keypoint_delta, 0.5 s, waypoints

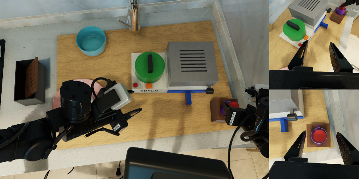R 313 582 126, 8 76 64, 99 0 -11, 67. L -4 502 122, 76 49 42, 48 0 -88, 45. Camera 702, 0 95 30, 100 0 0

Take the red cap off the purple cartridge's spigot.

R502510505558500491426501508 L500500500502500496498500504
